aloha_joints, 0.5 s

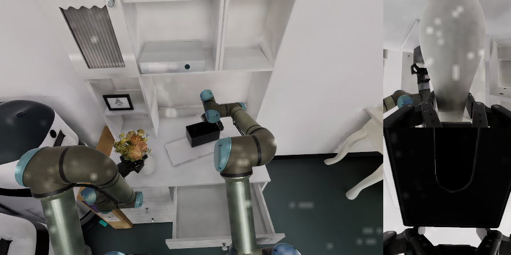R joints 95 -43 61 -113 -110 77, 793 -191 87, 10 -33 -94, 95 31 0, 84. L joints 91 -56 140 -256 -129 6, 499 281 196, 78 -61 -12, 62 79 0, 50. Camera -75 13 988, 69 -1 -72, -4 -100 -2
[1.596, -0.969, 2.436, -4.466, -2.260, 0.104, 0.57, 1.664, -0.746, 1.068, -1.971, -1.923, 1.350, 0.95]

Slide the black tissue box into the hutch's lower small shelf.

[1.596, -0.969, 2.436, -4.466, -2.260, 0.104, 0.12, 1.729, -0.756, 1.067, -1.940, -1.926, 1.412, 0.95]
